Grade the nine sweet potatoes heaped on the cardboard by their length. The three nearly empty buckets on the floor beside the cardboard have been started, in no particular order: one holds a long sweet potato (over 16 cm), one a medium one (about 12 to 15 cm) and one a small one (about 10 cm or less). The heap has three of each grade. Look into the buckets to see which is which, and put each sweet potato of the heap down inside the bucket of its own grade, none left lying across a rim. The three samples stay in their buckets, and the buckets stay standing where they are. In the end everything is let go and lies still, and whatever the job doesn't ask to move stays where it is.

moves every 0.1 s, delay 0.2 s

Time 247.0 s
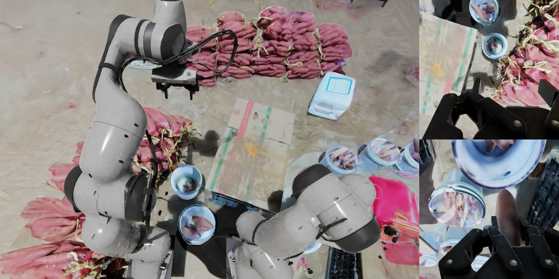C557 R644790324514591540406500534037e580635291 L476658397499600491400500505089e444630298

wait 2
R500515498
R501530496
R501533495
R503542494
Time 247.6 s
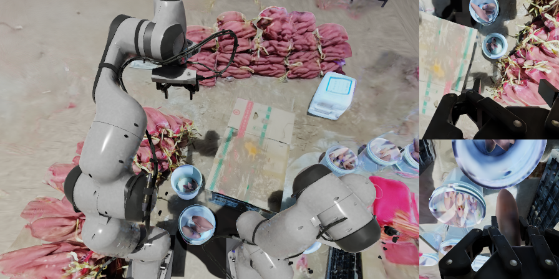C557 R643791324515590540406501534037e582636292 L476658397499600491400500505089e444630298

R506547493
R507540495
R508544495
R508546496502499500490
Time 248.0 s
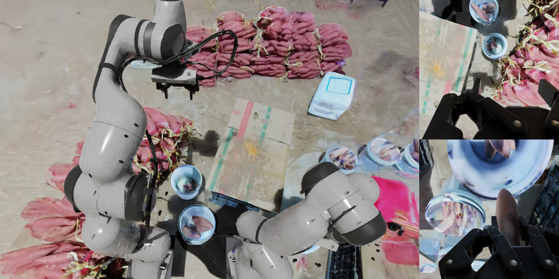C557 R643802322514591538406501534037e591642296 L476658397499600491400500505089e444630298

R508539497
R507542498e526533527
R506545499e523536533
R505548501
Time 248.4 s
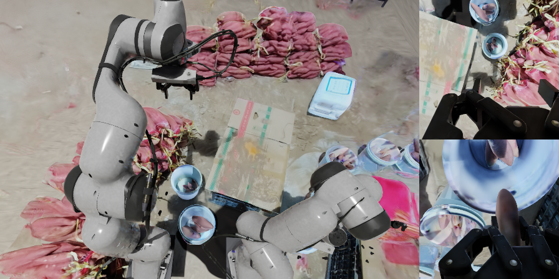C557 R643813320514591538406500533037e600649300 L476658397499600491400500505089e444630298

R503552503
R502554503
R503554502
R503543500
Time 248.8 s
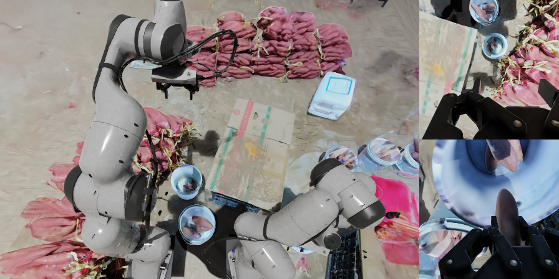C557 R644825320514591540406499535037e606659309 L476658397499600491400500505089e444630298

R504532500499497499490
R505522500e494527531
R507515500e490522529
R506513500
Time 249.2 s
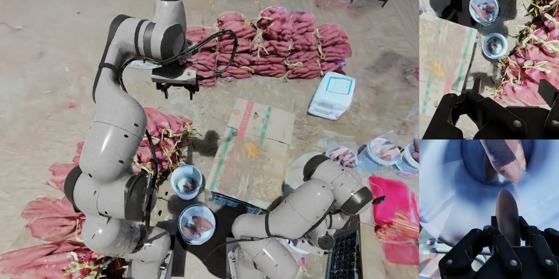C557 R643838320513591539406499534037e608671320 L476658397499600491400500505089e444630298

R503513502
R501514502e487522528
R502514501e485524529
R502514500
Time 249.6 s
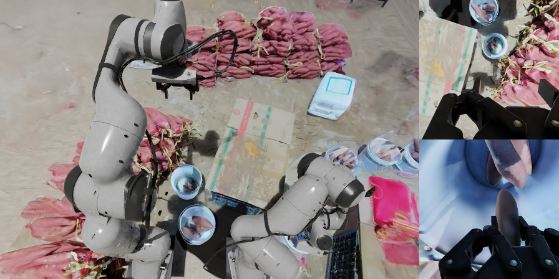C557 R644842320514591539405501531037e607677326 L476658397499600491400500505089e444630298

R501515501
R501512502e483524526
R502509501e481522526
R503504500501502501522
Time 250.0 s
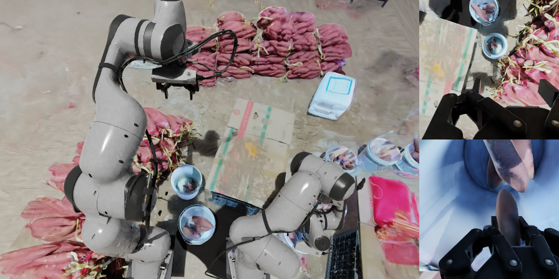C557 R644847320514591539405501531037e604683332 L476658397499600491400500505089e444630298

R501502501501502501522
R501499503501502501522
R502497502502502501515
R503497501502502501506
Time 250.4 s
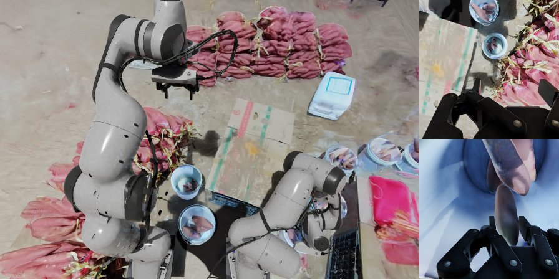C557 R644849320514591538405501531049e601687337 L476658397499600491400500505089e444630298

R502497501502502501500
R501498500
R498499500
R497499500
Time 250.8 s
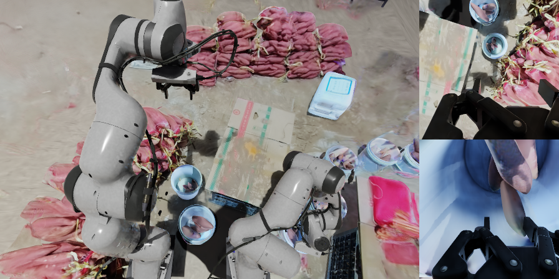C557 R645848320515591540405501533059e600687338 L476658397499600491400500505089e444630298

R496500500
R496499500
R497499499
R498495499
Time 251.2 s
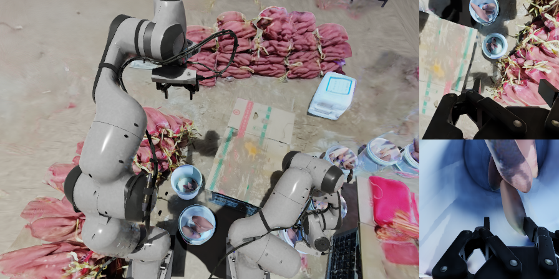C557 R645849320514591540406500533059e600688338 L476658397499600491400500505089e444630298

R499490499
R500478500e483486507
R499466501e477477507
R498449503500500500520
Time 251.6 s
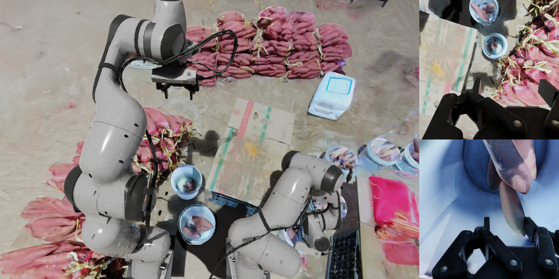C557 R645848320514591539406500533059e598687339 L476658397499600491400500505089e444630298

R495436506501500501520
R494427506494500503517
R495422504487501505507e460422477
R496420503480501507500e456420471
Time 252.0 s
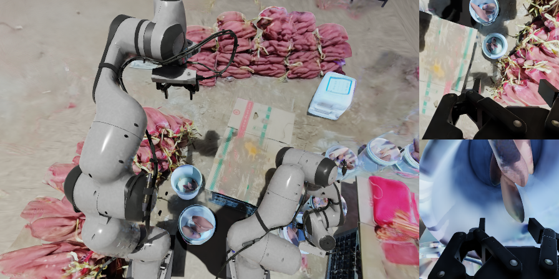C557 R646838319513592538405500532076e591681341 L476658397499600491400500505089e444630298

R496419506477501507500
R496421506483501504500
R497422505491501501500
R496443502497501499500
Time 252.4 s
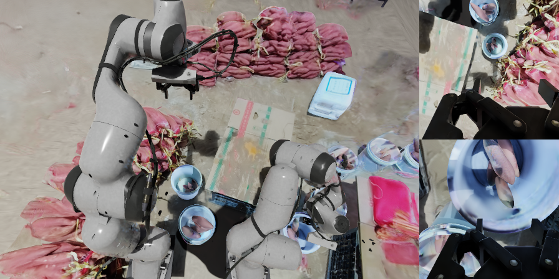C557 R645817319504598518405498532080e580663336 L476658397499600491400500505089e444630298

R495464499
R496481498
R499490498
R502493499
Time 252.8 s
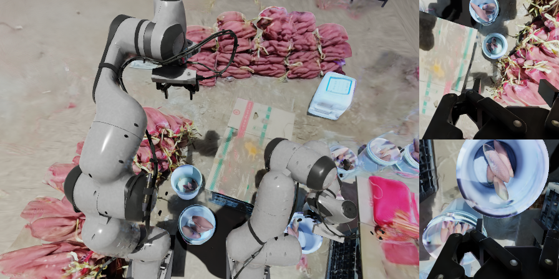C557 R645803320503599512405499533080e572650328 L476658397499600491400500505089e444630298

R504493500
R503493502
R502495503
R500497503
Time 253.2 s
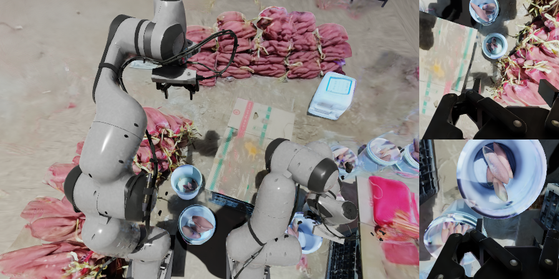C557 R644802319504599512405500533080e572649326 L476658397499600491400500505089e444630298

R499499502
hold
hold
R501502498
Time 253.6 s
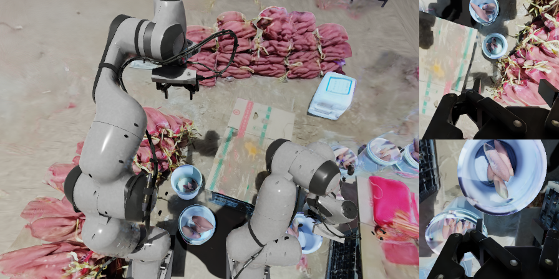C557 R644800320505599513405500532080e571647324 L475658397499600491400500505089e444630298

R502501498
R502501498
hold
hold
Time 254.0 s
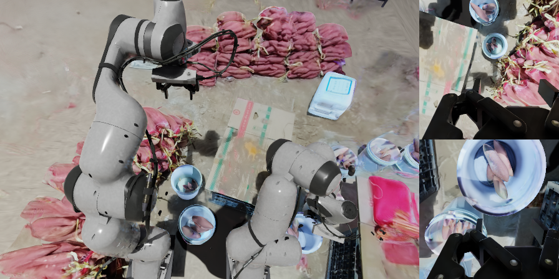C557 R644800320504599513405500533080e572647324 L475658397499600491400500505089e444630298

hold
hold
hold
hold
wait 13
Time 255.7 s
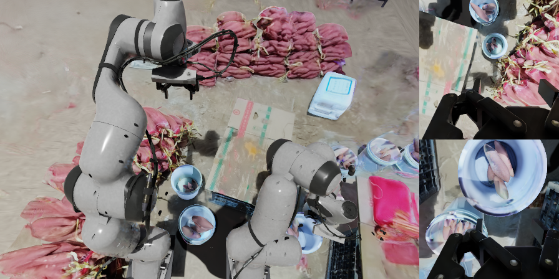C557 R645800319505599512405500533080e572647324 L475658397499600491400500505089e444630298

hold
hold
hold
hold
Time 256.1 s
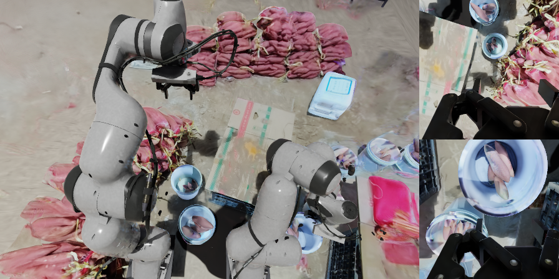C557 R645801319505599512405500533080e572647324 L475658397499600491400500505089e444630298

done
